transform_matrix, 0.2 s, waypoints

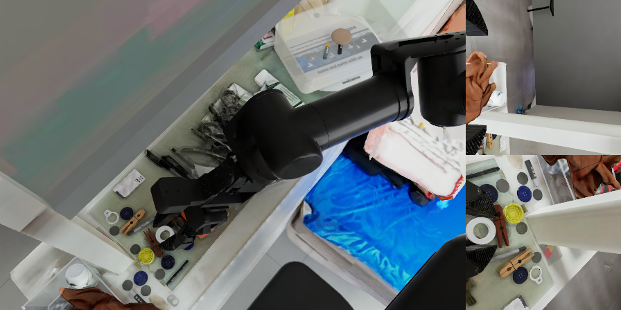R 389 2 20, 34 58 -74, 87 -50 0, 34. L 271 232 172, 96 -12 -25, -12 -99 1, 105. Camera 180 36 773, 26 -31 -91, -76 -65 0
right matrix: 0.368 0.866 0.339 0.389 0.640 -0.501 0.583 0.002 0.674 0.002 -0.739 0.020; gripper: 0.034
left matrix: 0.250 -0.124 0.960 0.271 -0.026 -0.992 -0.122 0.232 0.968 0.005 -0.252 0.172; gripper: 0.105

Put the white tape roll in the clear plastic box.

right matrix: 0.364 0.869 0.334 0.385 0.650 -0.494 0.578 -0.006 0.668 0.007 -0.745 0.054; gripper: 0.000
